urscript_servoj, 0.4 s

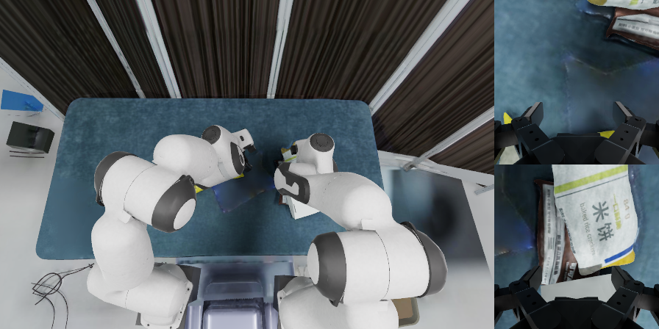R joints 21 1 -16 -151 1 152 -55, 425 -215 99, 0 0 -100, 24 -97 0, 85. L joints -10 24 -16 -133 -47 171 37, 514 8 49, 18 -33 -93, -87 -49 1, 85. Camera 46 -21 1168, 37 2 -93, 9 -100 2
servoj([0.3648, 0.0168, -0.2764, -2.6402, 0.0098, 2.6542, -0.9525]) # right
rq_move(0) # right
servoj([-0.1812, 0.4204, -0.2791, -2.3193, -0.8193, 2.9864, 0.6412]) # left
rq_move(0) # left

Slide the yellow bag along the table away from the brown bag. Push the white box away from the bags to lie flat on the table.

servoj([0.3676, 0.0885, -0.2750, -2.6727, 0.0721, 2.7585, -1.0143]) # right
servoj([-0.1133, 0.4834, -0.3398, -2.3138, -0.8816, 3.0405, 0.7400]) # left
